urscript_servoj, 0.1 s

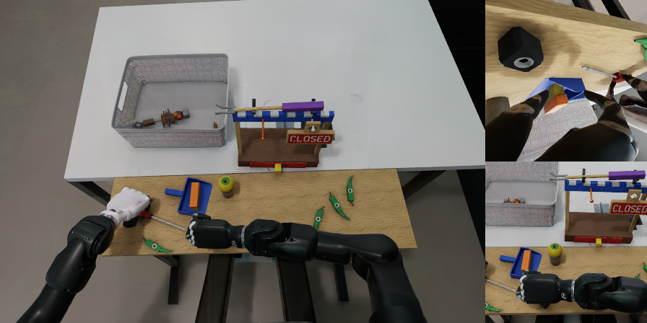R joints -51 -15 75 1 -92 -7 -2, 378 132 40, 58 44 -69, -36 89 27, 40, tips 2 85 168, 2 142 186, -10 96 122, -27 101 119, -48 106 117. L joints -23 49 -23 -8 43 3 -44, 431 295 9, -1 1 -100, 91 -42 -1, 15, tips -4 106 163, -3 143 171, 7 109 114, 24 112 115, 42 111 114. Camera 146 -12 862, 45 2 -89, -4 -100 -4
servoj([-0.8923, -0.2619, 1.3039, 0.0209, -1.6114, -0.1175, -0.0372]) # right
rq_move(146) # right
set_thumb([0.002, 0.085, 0.168]) # right
set_index([0.002, 0.142, 0.186]) # right
set_middle([-0.010, 0.096, 0.122]) # right
set_ring([-0.027, 0.101, 0.119]) # right
set_little([-0.048, 0.106, 0.117]) # right
servoj([-0.4034, 0.8494, -0.3990, -0.1320, 0.7452, 0.0460, -0.7672]) # left
rq_move(214) # left
set_thumb([-0.004, 0.106, 0.163]) # left
set_index([-0.003, 0.143, 0.171]) # left
set_middle([0.007, 0.109, 0.114]) # left
set_ring([0.024, 0.112, 0.115]) # left
set_little([0.042, 0.111, 0.114]) # left

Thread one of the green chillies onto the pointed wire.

servoj([-0.9428, -0.2019, 1.3474, 0.0768, -1.6817, -0.1373, -0.0932]) # right
rq_move(148) # right
set_thumb([0.002, 0.086, 0.168]) # right
rq_move(255) # left
